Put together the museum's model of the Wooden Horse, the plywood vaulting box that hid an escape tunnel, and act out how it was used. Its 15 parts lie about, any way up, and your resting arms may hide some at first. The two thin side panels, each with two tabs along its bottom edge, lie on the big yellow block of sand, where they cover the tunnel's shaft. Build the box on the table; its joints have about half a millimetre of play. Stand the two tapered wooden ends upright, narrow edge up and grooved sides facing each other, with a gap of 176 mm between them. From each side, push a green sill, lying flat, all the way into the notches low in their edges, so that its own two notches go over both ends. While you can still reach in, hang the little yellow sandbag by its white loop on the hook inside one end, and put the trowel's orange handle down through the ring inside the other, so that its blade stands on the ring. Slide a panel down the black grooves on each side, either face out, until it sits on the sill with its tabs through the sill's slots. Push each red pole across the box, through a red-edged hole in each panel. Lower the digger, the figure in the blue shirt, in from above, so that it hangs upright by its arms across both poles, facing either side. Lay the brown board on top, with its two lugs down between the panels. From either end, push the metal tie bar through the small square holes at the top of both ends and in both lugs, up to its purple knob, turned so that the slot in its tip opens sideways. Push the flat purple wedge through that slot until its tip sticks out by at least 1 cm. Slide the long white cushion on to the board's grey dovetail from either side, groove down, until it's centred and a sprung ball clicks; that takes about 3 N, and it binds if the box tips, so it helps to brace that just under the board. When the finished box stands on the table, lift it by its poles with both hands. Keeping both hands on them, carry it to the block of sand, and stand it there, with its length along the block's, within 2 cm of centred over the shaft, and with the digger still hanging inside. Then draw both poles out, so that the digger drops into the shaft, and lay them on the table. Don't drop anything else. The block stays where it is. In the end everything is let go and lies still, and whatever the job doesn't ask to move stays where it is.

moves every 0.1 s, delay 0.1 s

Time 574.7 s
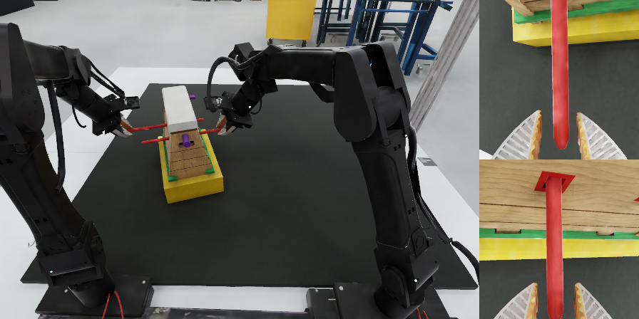C541 R488603398446583516474466590019 L425603396529587541526533410020

R494497496 L518496501501501492500
R494496496 L519496501502501491500
R497496496 L519496501502501491500
R500497496 L519496501502501491500
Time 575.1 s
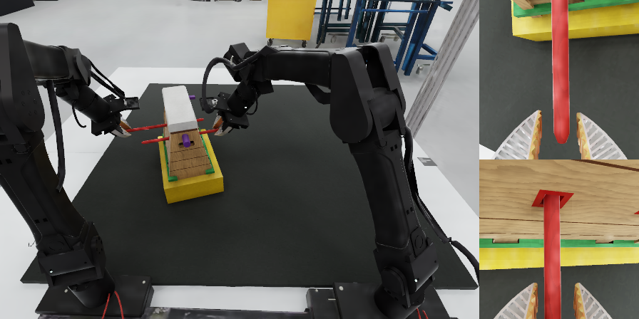C541 R485603397446583516474465590019 L424603396528587541526534410020

R502498496499501497500 L519497501501501491500
R502498496499501497500 L519498501501501491500
R502498496 L518498501501501491500
R502498496 L515497501501502492500
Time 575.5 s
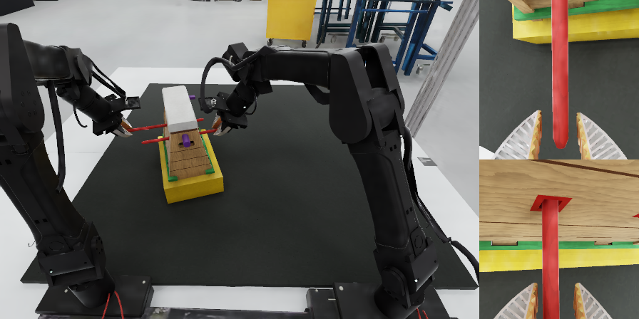C541 R485603397447583517474465590019 L425603396528587541528533410020

R502497497 L511496502502502494500
R502498498 L508496502502502495500
L505497501501501497500
L502499500
